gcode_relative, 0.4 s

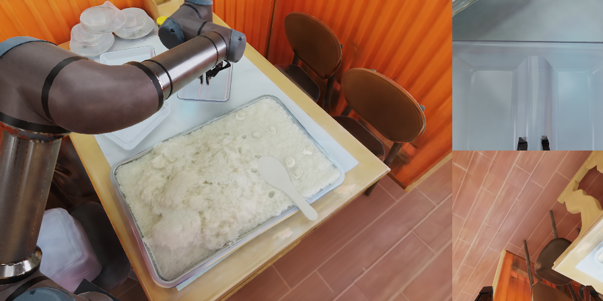R 377 -365 428, 48 -1 -88, -3 100 -3, 88. L 784 419 59, -1 -1 -100, -37 93 -1, 14. Camera 128 13 795, 48 24 -84, 44 -90 0

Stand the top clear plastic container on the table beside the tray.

T2 G91 G1 X-0.3 Y-0.1 Z-17.0 A0.0 B0.0 C0.0 S0.0
